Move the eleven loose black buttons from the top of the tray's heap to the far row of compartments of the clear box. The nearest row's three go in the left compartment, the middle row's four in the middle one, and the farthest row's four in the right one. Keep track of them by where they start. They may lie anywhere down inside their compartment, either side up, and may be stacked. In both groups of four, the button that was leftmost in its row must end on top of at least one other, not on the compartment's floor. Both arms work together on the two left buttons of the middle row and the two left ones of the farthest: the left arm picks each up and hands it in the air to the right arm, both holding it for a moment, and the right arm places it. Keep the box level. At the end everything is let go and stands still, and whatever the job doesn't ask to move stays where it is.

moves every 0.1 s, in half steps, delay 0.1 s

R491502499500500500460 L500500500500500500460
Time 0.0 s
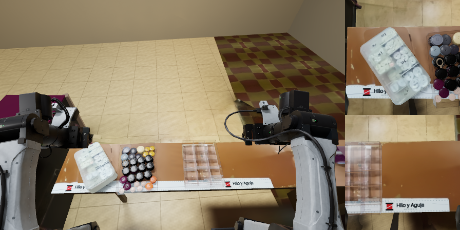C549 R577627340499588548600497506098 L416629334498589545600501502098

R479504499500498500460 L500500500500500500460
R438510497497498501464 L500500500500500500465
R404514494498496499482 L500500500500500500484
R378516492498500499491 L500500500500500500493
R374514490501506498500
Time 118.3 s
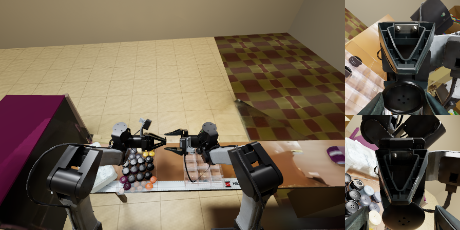C549 R493657348400500498499429570060 L495657351600501501502428430035

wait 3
R500500500500500500472
R501500498500500500472
R501500498500500500487
hold
hold
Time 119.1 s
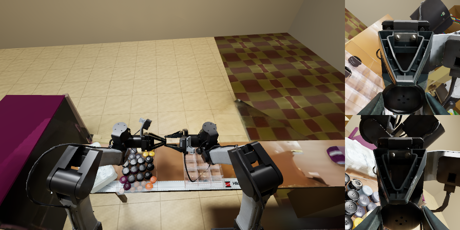C549 R493656349400500498499428569035 L495657351600501501501428430035

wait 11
L500500500500500500521
L500500500500500500521
L500500500500500500511
hold
hold
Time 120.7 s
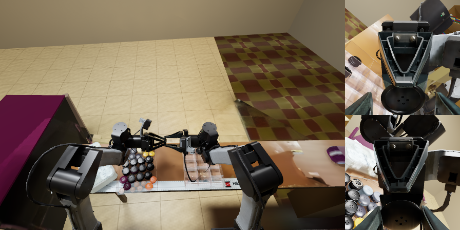C549 R493657349400500498499428570035 L495657351600501501501428430055

hold
L499500502
hold
L478500501500500500487
R503498499 L460500501500500500487
R525500502499500497500 L448506496499500509493
R544500502498502496500 L440514493497500519500
R561506508495510478500 L433518486515502545500
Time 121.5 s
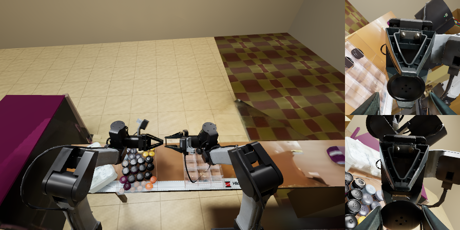C549 R495658349400501498498431572035 L490660351600506502506418442042

R566506511492514460500 L424510493546508562500
R565494520513518445500 L412524497558512584500
R561482545534518434500 L397548495553516604500
R563498558532518423500 L388562498551522615500
R567516563521520414500 L386572504539520614500
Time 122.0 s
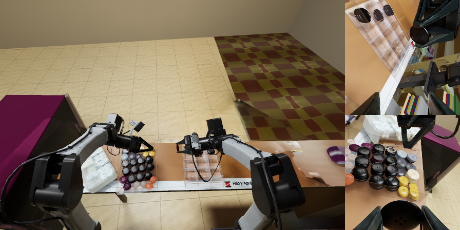C549 R507665346407538502486461591035 L478664345589546498539424448042

R574528563510524409500 L384576500520512614500
R578536563502528407500 L383574495504504614500
R580548560491530405500 L383572490498498612500
R579554554482532404500 L384568489496496611500
R581552551481536406500 L395562491495494591500
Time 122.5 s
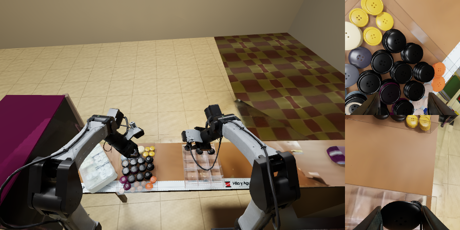C549 R521671352445583507479479595035 L459676344538593499571470437042

R581550551481538406500 L405558493494490574500
R575546547488532422500 L427556492491490549500
R564546545494526437500 L447560486488492530500
R549536535501518461500 L466554486488494516500
R532526527504510479500 L476550482486496510500
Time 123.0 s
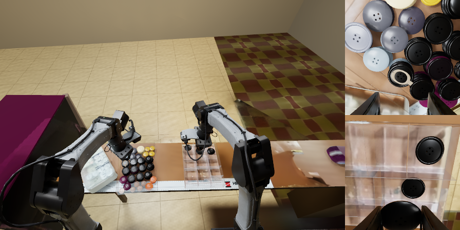C549 R534682357493600497490502599035 L446682345503600502578499438042

R519516522506506490500 L486542482487496506500
R511514516503504495500 L487538483485496505500
R506514509 L488536481485496505500
R507514504 L489536484486496503500
R504514505 L489534484486496503500
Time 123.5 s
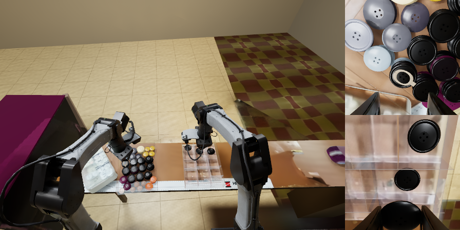C549 R536683359499600500492500600035 L446684344502600502578500438042

R504514505 L491530485489496503500
R504512505 L492516490493496503500
R504510505 L493506496
R502504504 L496502500
R501500506
